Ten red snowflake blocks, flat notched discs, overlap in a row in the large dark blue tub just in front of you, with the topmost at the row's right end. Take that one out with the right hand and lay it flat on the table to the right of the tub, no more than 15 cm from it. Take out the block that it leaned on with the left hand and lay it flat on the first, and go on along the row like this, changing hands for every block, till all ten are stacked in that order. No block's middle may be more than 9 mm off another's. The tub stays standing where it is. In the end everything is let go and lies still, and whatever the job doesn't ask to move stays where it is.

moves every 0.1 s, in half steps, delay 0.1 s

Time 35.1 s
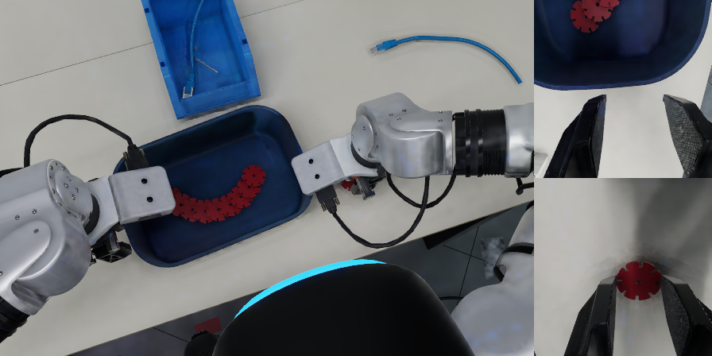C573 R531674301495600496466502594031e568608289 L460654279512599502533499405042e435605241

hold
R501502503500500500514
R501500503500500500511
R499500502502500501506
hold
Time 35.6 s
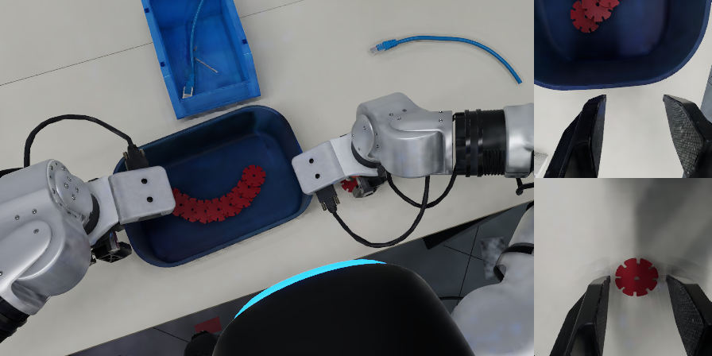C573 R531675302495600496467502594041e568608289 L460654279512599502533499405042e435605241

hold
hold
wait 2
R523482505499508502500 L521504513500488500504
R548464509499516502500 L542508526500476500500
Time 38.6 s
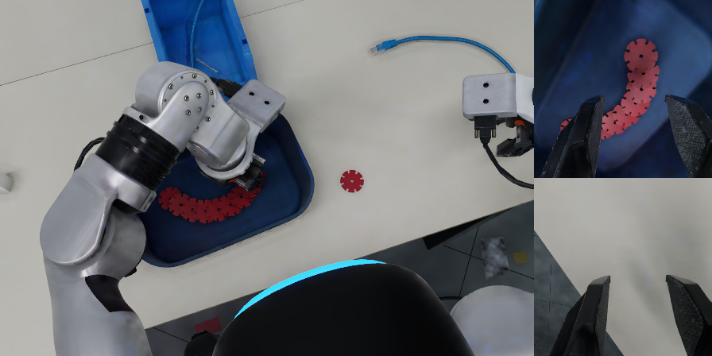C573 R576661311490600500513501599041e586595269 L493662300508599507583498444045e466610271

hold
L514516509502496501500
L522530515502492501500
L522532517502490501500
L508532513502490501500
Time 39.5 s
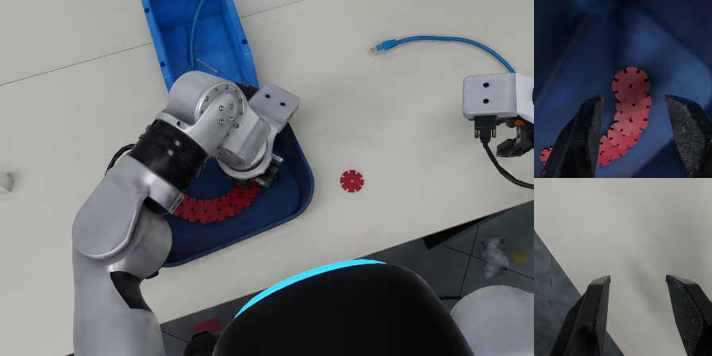C573 R576661311490600500514501599041e586595269 L498670303507599509586498449045e471614272

L501520503
L497520503
L496522501
L496520499
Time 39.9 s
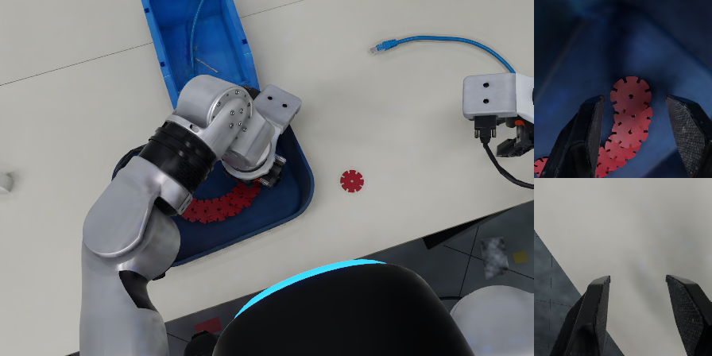C573 R576661311490600500514501599041e586595269 L499672304507599509586499449045e473614272

L496514499
L496508499
L496506499
L496506499
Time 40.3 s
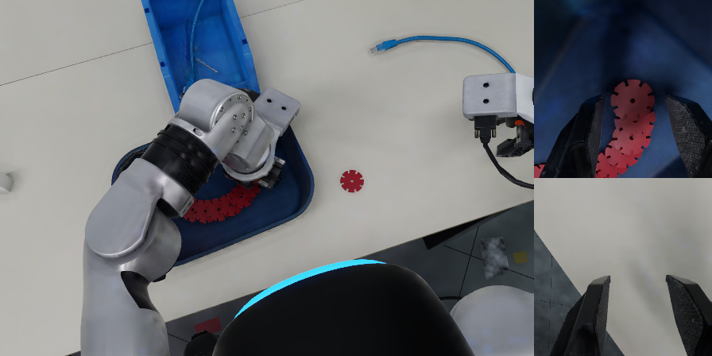C573 R576661311490600500514501599041e586595269 L498673304507599509586499450045e473615272

L496506499
L496504499
L498504499
hold
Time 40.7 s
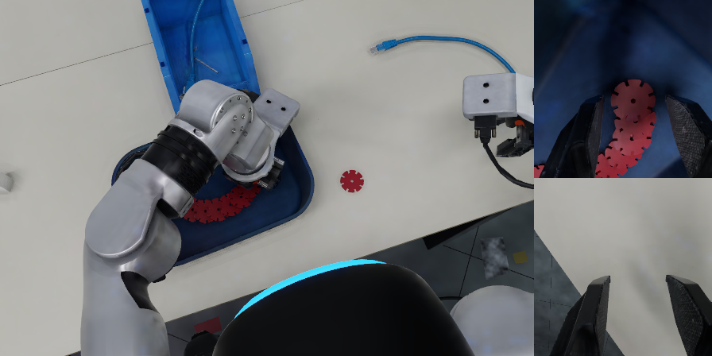C573 R576661311490600500514501599041e586595269 L498674303507599509586499450045e473615272

hold
hold
hold
L500500500500498500481
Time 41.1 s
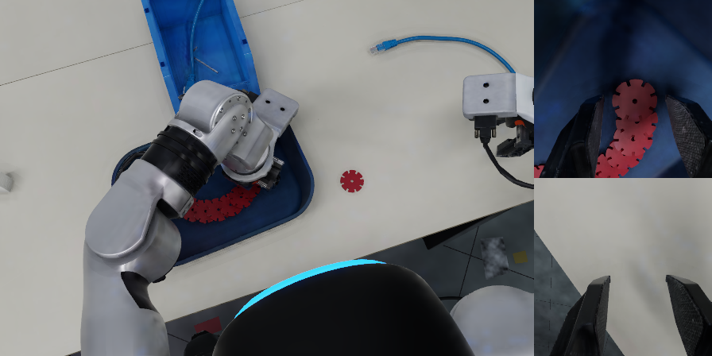C573 R576661311490600500514501599041e586595269 L498674303506599509587499450045e473616272

L500500500502498501481
L500500500501500498488
L501500498501500498495
L499502497500500500496
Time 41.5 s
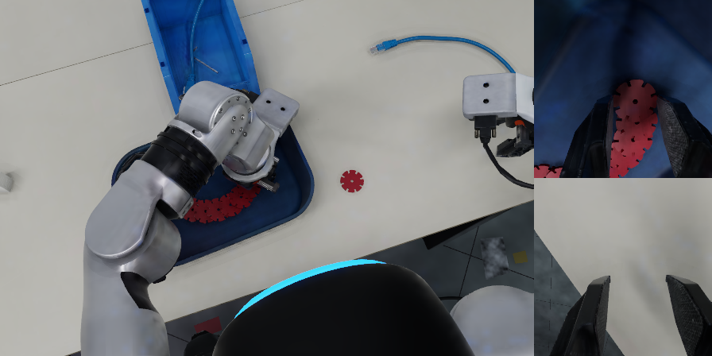C573 R576661311490600500514501599041e586595269 L498674304507599510587499450031e472616272

hold
L498500499500500500505
hold
L504460499501516498500
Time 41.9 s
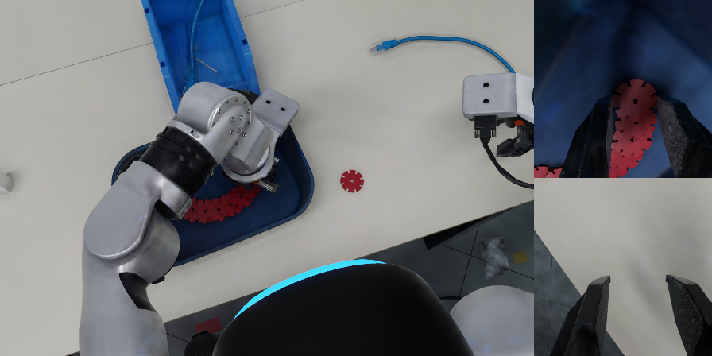C573 R576661311490600500514501599041e586595269 L498674304507599510587499450031e472614272

L509418499504532495500
L536396499506544494500
L562402496506548494500
L579432495506542494500
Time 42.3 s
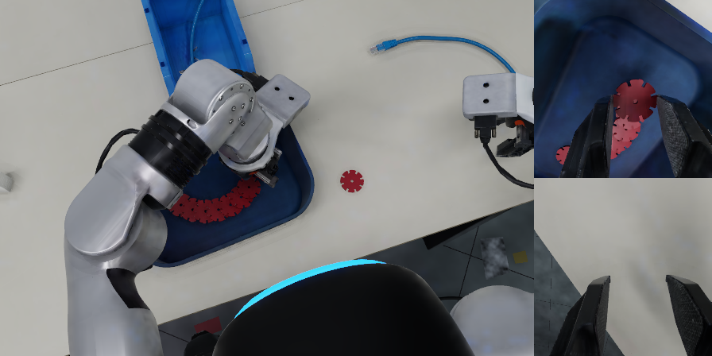C573 R576661311490600500514501599041e586595269 L504659303513599510574497432031e473607273

L579458495506536495500
L575474496504530495500e551458497
L575490502506530495500e556466496
L570510503506528495500
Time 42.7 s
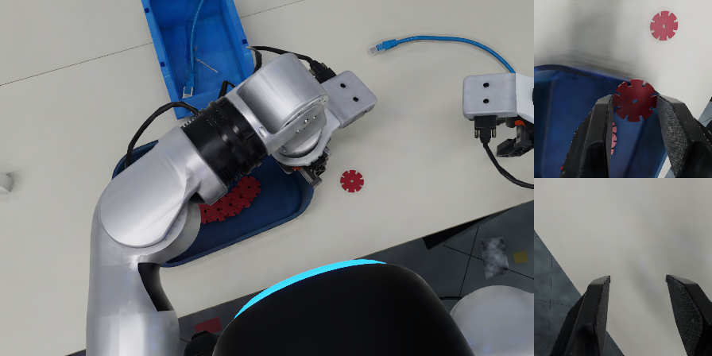C573 R576661311490600500514501599041e586595269 L517653302517598510557498418031e482600273

L570522499504528495500
L541510511507516498500
L523516514507514498500
L513522512507512498500
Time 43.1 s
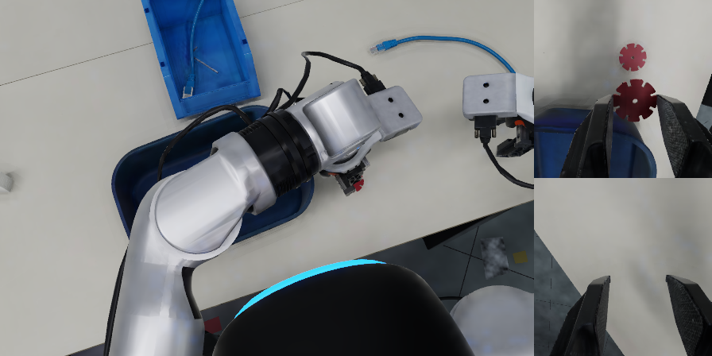C573 R576661311490600500514501599041e586595269 L527657300521598507546496411031e489600272

L512528510507514498500
L510524507505512497500
L510520507505510497500
L508516507504508499500
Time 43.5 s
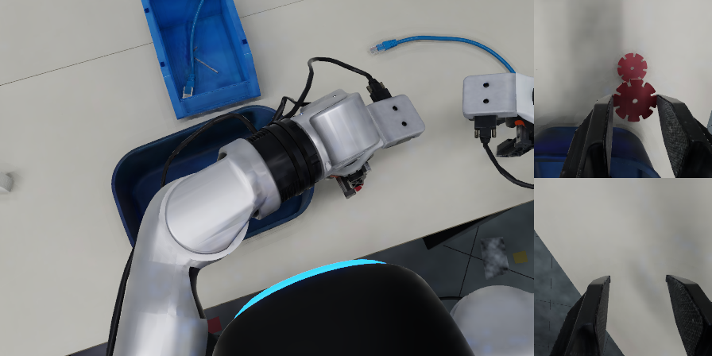C573 R576661311490600500514501599041e586595269 L529662300524597507538497408031e490602272

L506514506504508499500
L506512508504508499500
L504512508504506499500
L504510508504506499500
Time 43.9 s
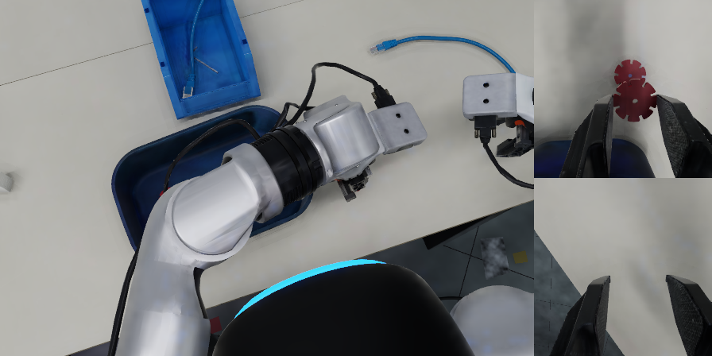C573 R576661311490600500514501599041e586595269 L530665300525597507534498406031e490604272

L502506507
L502500507
L500498506
L500498506
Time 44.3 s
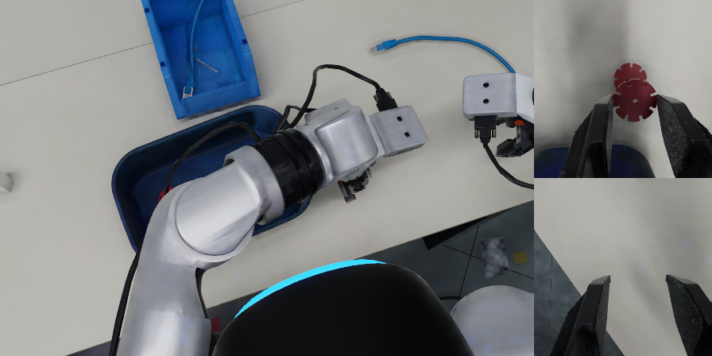C573 R576661311490600500514501599041e586595269 L530666301525597507533498406031e490604272

L500498506
L500498506
L498498506
hold
hold
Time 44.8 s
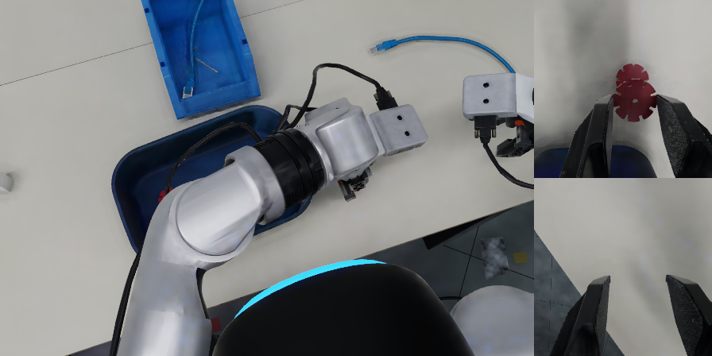C573 R576661311490600500514501599041e586595269 L530665301525597507533499406031e490605272

hold
hold
L503512503
L506522502
L506528502
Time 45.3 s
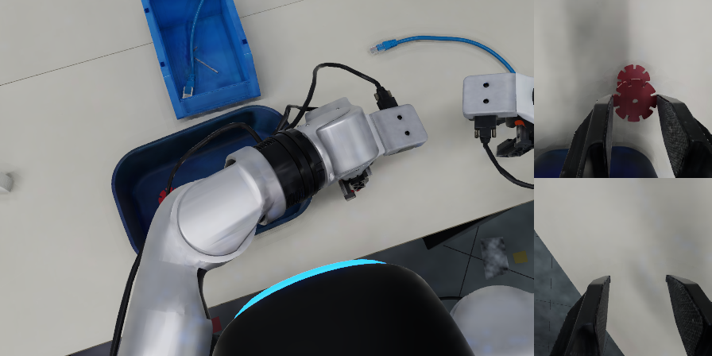C573 R576661311490600500514501599041e586595269 L531667302525597508533499406031e491605272

L504524499
L504522501
L504520499
L504520499
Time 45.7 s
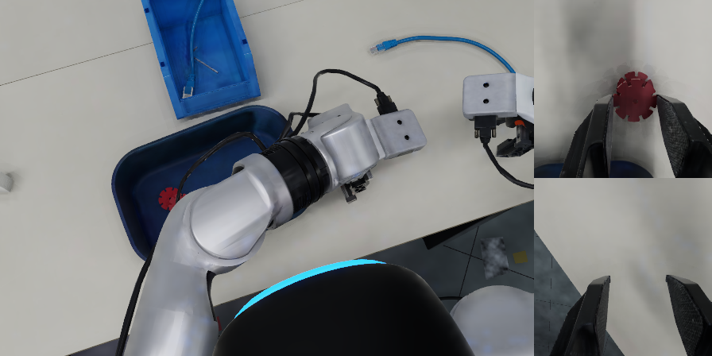C573 R576661311490600500514501599041e586595269 L532671302525596508533499406031e493608271

L503518499
L503516499
L501510498
L501506498
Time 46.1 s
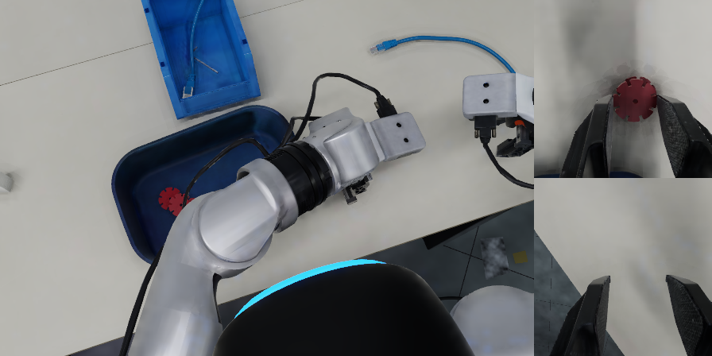C573 R576661311490600500514501599041e586595269 L532673302525596508533499406031e494610271

L501504498
L501504498
L501504496
L501504496
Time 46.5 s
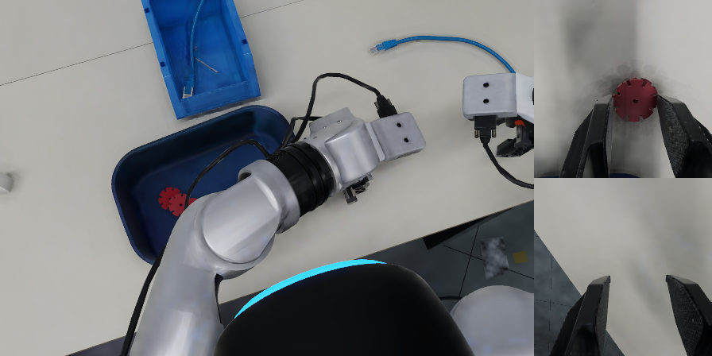C573 R576661311490600500514501599041e586595269 L532673302525596508533499406031e494610271

hold
hold
hold
hold
L500500500497500501514
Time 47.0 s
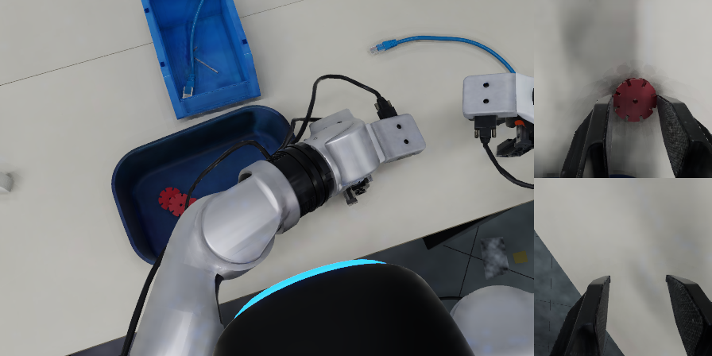C573 R576661311490600500514501599041e586595269 L532673302525597507533499406032e494610271

L500500500497500501511
L499500502500500500506
L496498505
hold
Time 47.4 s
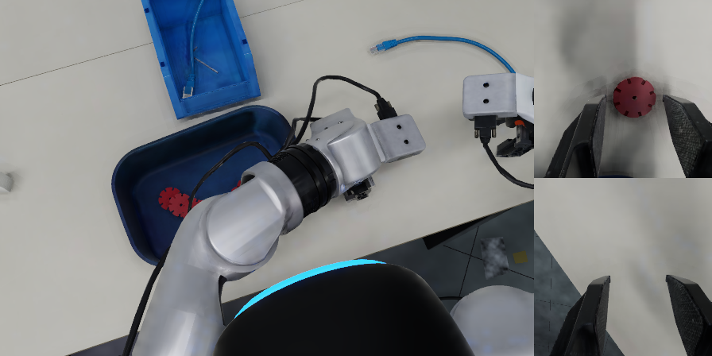C573 R576661311490600500514501599041e586595269 L532674301525597507533498405041e495610271

hold
hold
R501500498500500500505 L492470498
R500500500502500501505 L485440495499498502500
L482422490497500503500
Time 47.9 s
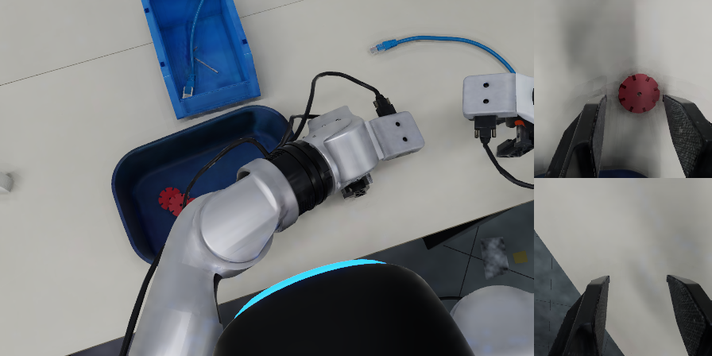C573 R576661311490600500514501599044e586595269 L529667303523597509534501406041e492606271

L495448482495502503500
R472492495499492502500 L477458478493500502500
R444484491499482502500 L458458474493500502500
R423476491499474502500 L443446476
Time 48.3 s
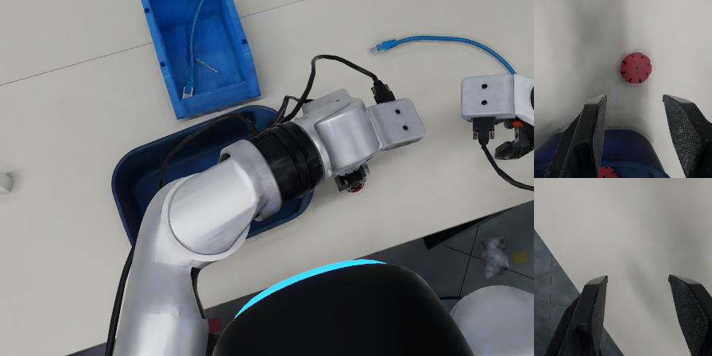C573 R572660310489599499510502599045e586595269 L525659301522597507534500406041e487600272

R443482495500480500500 L464464476
R443484495500480500500 L460474473497504501500
R435484494502476501500 L450478472497502501500
R418480493501470503500 L430474470497500503500
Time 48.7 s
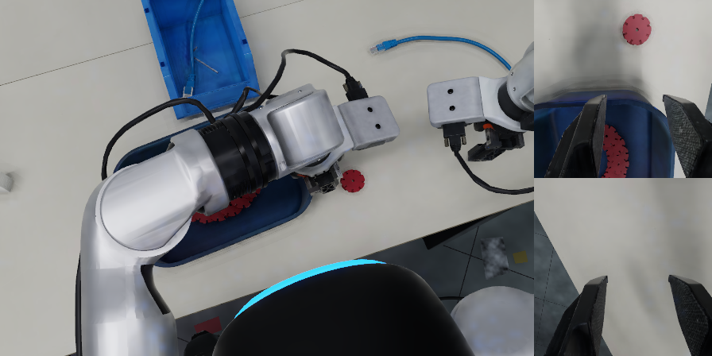C573 R562657309488599497498503600045e585595271 L515653298520598507534500406041e477595272

R441484494502478501500 L456484472
R440484496502480501500 L455490471
R433484494502478501500 L446492472
R416482493501472503500 L425490470497502501500
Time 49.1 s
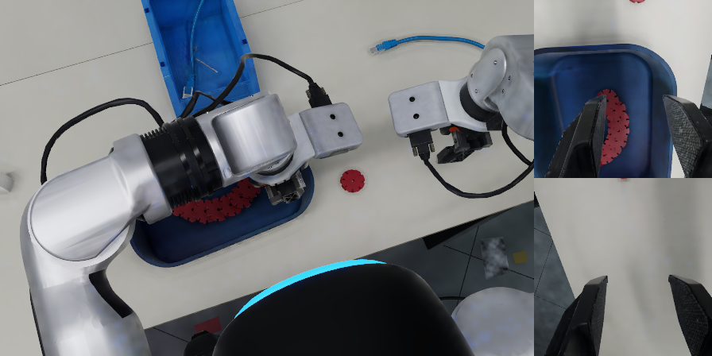C573 R548655307487599494482504598045e582596275 L502651294518598506535499406041e466593269

R442486497504480501500 L453496475
R442488497504480501500 L453500475
R434488496504478501500 L443502476499504502500
R416486495503472503500 L422502474499500504500
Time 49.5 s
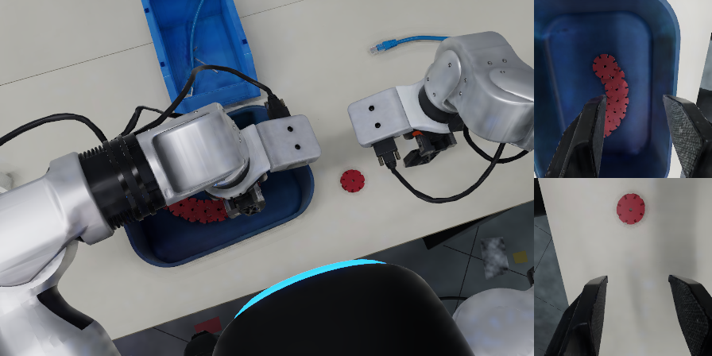C573 R539654305487599492471504596045e578597280 L493650290517598505535498406041e457591265

R442488499504480501500 L450502480
R442490499504480501500 L450504480
R432492496503478503500 L442506478499504502500
R416492495503474503500 L424508476
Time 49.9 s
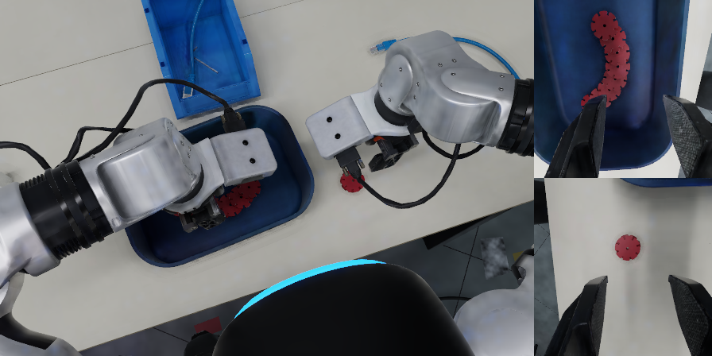C573 R527653303487599489457504590045e572599286 L482650287516599504536498407041e449590259

R441492500503482503500 L450508480499506504500
R441498502503482503500 L450508480499506504500
R435504501503480503500 L440508479
R417506497505472504500 L424508476501502504500
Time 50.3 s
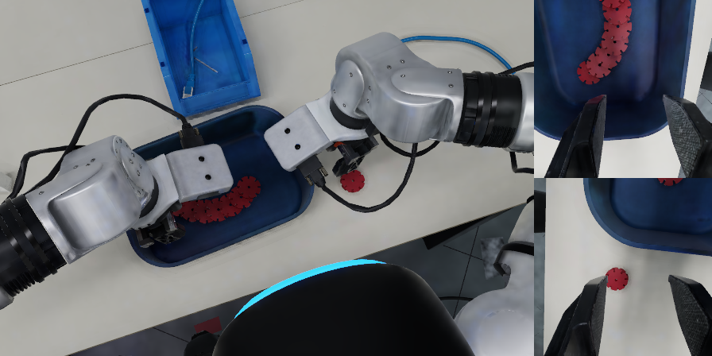C573 R516654301487598486446505584045e563601291 L471651283515599504535498406041e443590251

R442500503506482502500 L449508482
R446512504506480502500 L449508482497504503500
R441524500505478504500 L440508479
R427532498505472506500 L422508475499502504500
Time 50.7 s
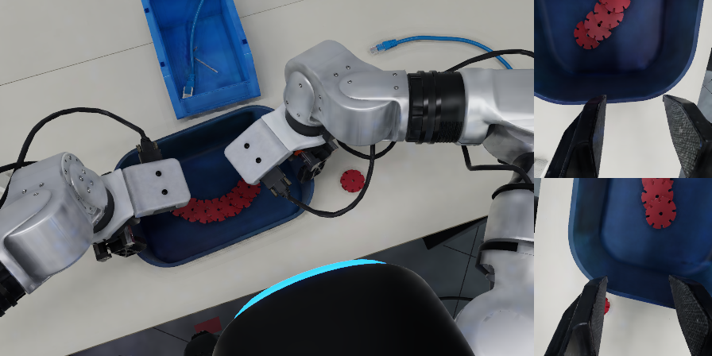C573 R505657299489598485436505577045e554603294 L460652279513599503535498406041e438590243

R449524503505482504500 L445506483
R467530506505484504500 L475504492
R479534506505484504500 L494504498
R478538504503480503500
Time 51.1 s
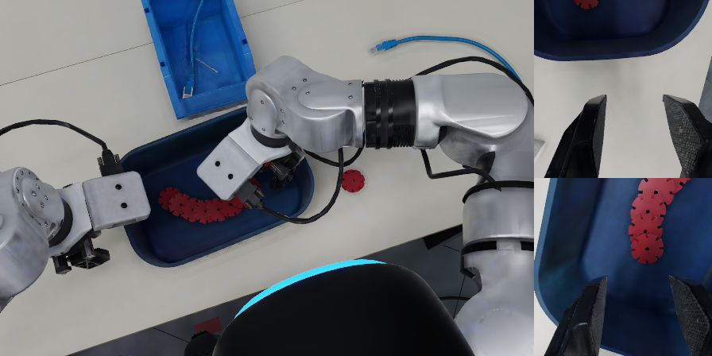C573 R499664299489598483429504570045e547608295 L454653277512599503533499406041e436590237

R480530504505484504500
R482522505505486504500
R484516503505488504500
R484512503503490503500
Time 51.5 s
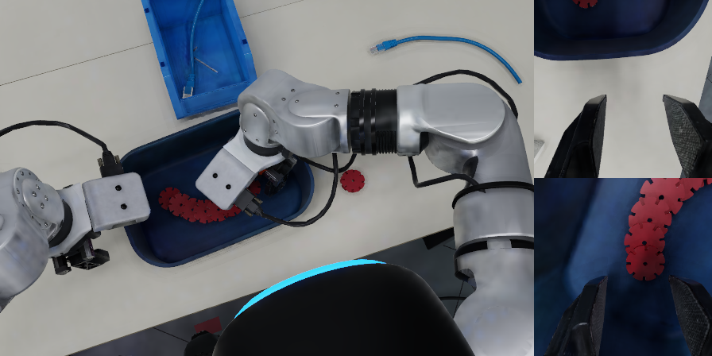C573 R497670299489598483424503564045e545611295 L454653277512599502533498406041e436590237

R485512502503490503500
R489506503504494501500
R491506501504494501500
R491506501
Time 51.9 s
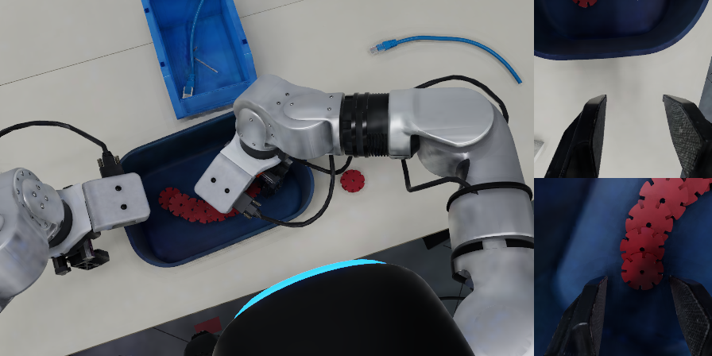C573 R497672299490598483422503563045e544613294 L454653277512599502533498406041e436591237

R491508501
R491502501
R491498501
R491496501
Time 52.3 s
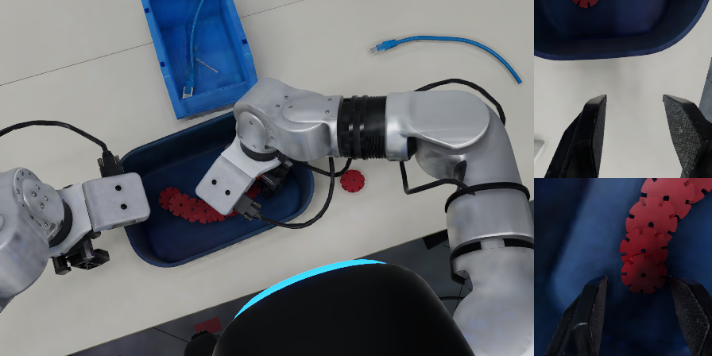C573 R497674299490598483422503562045e544614294 L454653277512599502533498406041e436591237

R491496501
R491494501
R491494501
R493494502
R495494503
